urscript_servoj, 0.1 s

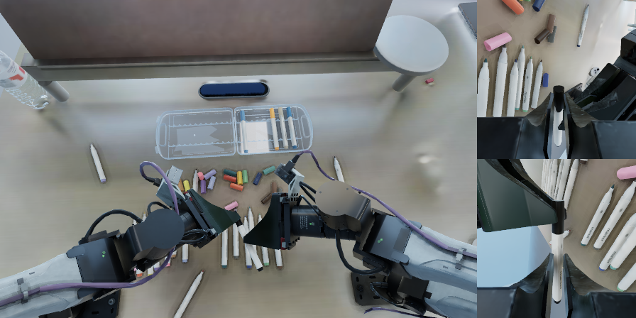R joints 55 73 25 20 -23 62, 116 -31 107, 15 89 -44, 19 -46 -87, 11. L joints -65 77 30 16 -10 -90, 154 8 105, 50 -69 -51, 21 -48 85, 11. Camera 80 4 646, 35 -3 -94, -5 -100 1
servoj([0.9552, 1.2735, 0.4350, 0.3414, -0.4031, 1.0894]) # right
rq_move(224) # right
servoj([-1.1372, 1.3491, 0.5282, 0.2756, -0.1698, -1.5640]) # left
rq_move(223) # left

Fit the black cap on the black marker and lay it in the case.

servoj([0.9514, 1.2854, 0.4500, 0.3675, -0.3696, 1.0935]) # right
rq_move(255) # right
servoj([-1.1591, 1.3435, 0.5289, 0.2866, -0.1219, -1.5675]) # left
rq_move(255) # left
